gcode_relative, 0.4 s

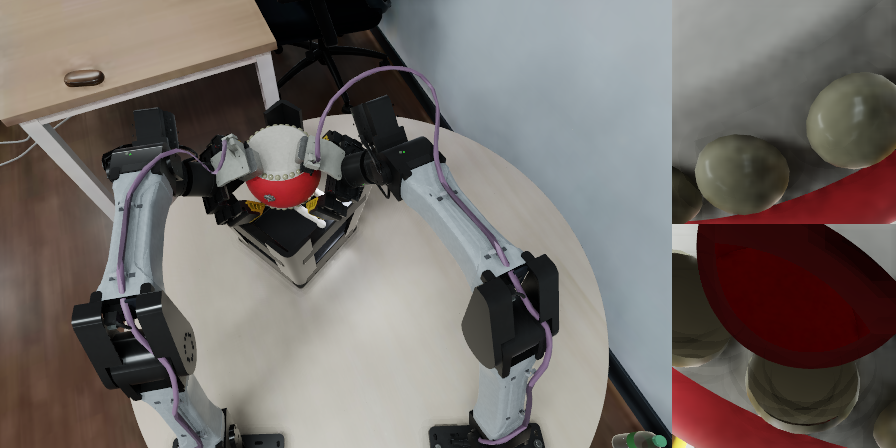R 438 52 237, 31 71 -64, 95 -19 25, 94. L 436 172 243, 38 -67 -64, -92 -26 -28, 94. Camera -34 17 889, 50 0 -87, -4 -100 -2

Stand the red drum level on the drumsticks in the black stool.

T1 G91 G1 X-1.0 Y-2.1 Z0.9 A0.0 B0.0 C0.0 S94.3
T2 G91 G1 X-0.8 Y1.2 Z0.4
